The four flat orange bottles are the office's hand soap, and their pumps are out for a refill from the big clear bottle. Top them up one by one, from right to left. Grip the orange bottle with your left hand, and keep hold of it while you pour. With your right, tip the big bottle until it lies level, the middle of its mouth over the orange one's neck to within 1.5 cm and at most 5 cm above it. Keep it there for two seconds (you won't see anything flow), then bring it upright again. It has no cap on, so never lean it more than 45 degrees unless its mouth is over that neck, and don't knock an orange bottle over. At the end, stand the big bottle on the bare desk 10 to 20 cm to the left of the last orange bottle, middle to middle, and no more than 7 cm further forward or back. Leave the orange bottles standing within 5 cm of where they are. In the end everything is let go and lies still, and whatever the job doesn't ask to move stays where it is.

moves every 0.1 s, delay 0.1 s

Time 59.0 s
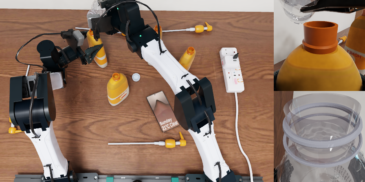C569 R474666394437529572494406533069 L468690378580504560560499420074

R494513498513492488490
R493515497511491489490
R493514498511491490490
R495513498510492492490
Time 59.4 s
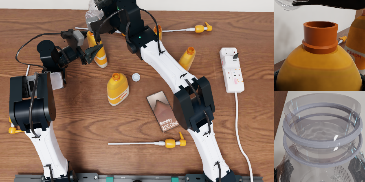C569 R471664394432522570485403516069 L468690378580504560560499420074

R498513499506495493490
R502513499503498495490
R503513500501500496490
R503514500499501496490
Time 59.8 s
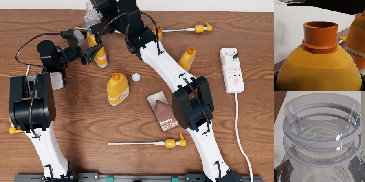C569 R470664394428519567481402507069 L468690378580504560560499420074

R504515500498501497490
R503514500498501497490
R503513500498501497490
R503506501
